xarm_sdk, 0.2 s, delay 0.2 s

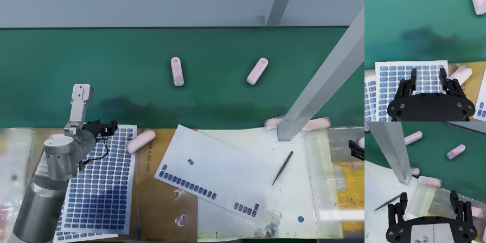R 363 -429 236, 74 31 -60, 40 -92 2, 70. L 452 216 109, 60 -16 -78, -7 -99 14, 38. Camera 111 6 1052, 34 0 -94, 0 -100 0
right.set_servo_cartesian([363.2, -428.6, 235.6, 177.8, -53.4, 25.3])
right.set_gripper_position(850)
left.set_servo_cartesian([451.7, 216.3, 108.7, 169.9, -37.2, 1.9])
left.set_gripper_position(469)

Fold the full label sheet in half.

left.set_servo_cartesian([416.7, 206.5, 59.6, 177.6, -23.5, -1.8])
left.set_gripper_position(406)
